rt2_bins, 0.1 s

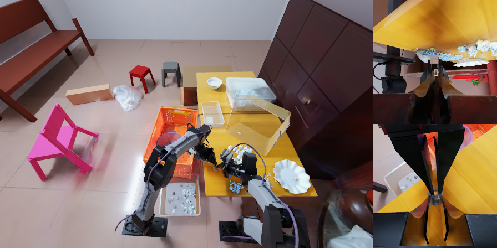R 284 -130 571, 50 74 -45, 82 -57 -3, 15. L 298 -108 588, -22 -45 -86, 86 -50 4, 6. Camera -54 16 1371, 62 4 -78, 5 -100 -1

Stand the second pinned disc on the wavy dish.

0 128 128 128 128 128 128 255 128 128 129 128 128 128 255
